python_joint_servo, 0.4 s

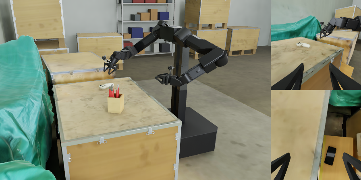R joints -51 22 64 -89 -46 -46 64, 670 -93 72, 58 9 -81, 18 -98 1, 99. L joints -40 -68 -5 108 40 -18 42, 375 305 109, 71 -70 8, -70 -71 0, 49. Torso joints 118. Base. Camera 1114 1854 628, -32 -88 -34, -94 34 0
right.servo_j([-0.887, 0.380, 1.121, -1.551, -0.798, -0.797, 1.124])
right.gripper.move(0.099)
left.servo_j([-0.697, -1.189, -0.079, 1.878, 0.706, -0.318, 0.737])
left.gripper.move(0.049)
torso.move(0.118)
base.move(0.000, 0.000, 0.000)

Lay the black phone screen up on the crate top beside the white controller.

right.servo_j([-0.839, 0.502, 1.069, -1.600, -0.855, -0.730, 1.093])
right.gripper.move(0.100)
left.gripper.move(0.050)
